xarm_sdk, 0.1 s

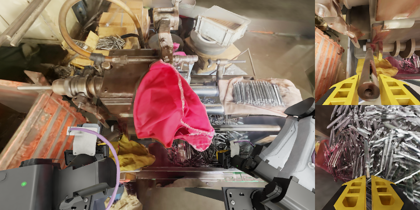R 187 -304 -230, 50 47 -72, 34 -88 -34, 4. L 149 191 82, 67 3 -74, -1 -100 -5, 26. Camera 48 1 539, 48 1 -88, 1 -100 -1
right.set_servo_cartesian([186.7, -303.8, -229.8, -154.7, -36.8, 5.1])
right.set_gripper_position(37)
left.set_servo_cartesian([148.9, 190.6, 82.1, -175.9, -42.1, -3.6])
left.set_gripper_position(236)

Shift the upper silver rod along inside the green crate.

right.set_servo_cartesian([208.5, -306.8, -222.6, -154.0, -43.3, 3.7])
right.set_gripper_position(0)
left.set_servo_cartesian([149.0, 190.6, 82.0, -175.9, -42.1, -3.6])
left.set_gripper_position(0)
